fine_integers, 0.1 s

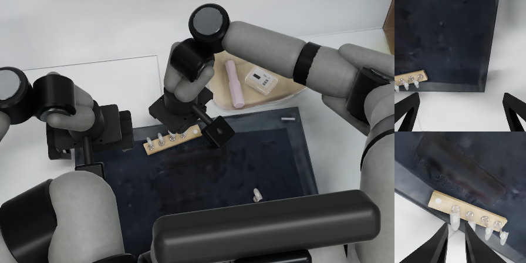R 369 30 55, -1 1 -100, -62 79 1, 17. L 308 184 129, 1 -1 -100, 0 100 -1, 89. Camera -130 74 1060, 43 -6 -90, -15 -99 0
36879,2981,5477,10255,-29611,-148,1740,30773,18371,12888,-55,31363,-170,8935

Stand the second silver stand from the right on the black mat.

37086,2887,4500,10646,-29577,-92,1860,30758,18369,12873,-53,31364,-157,8935
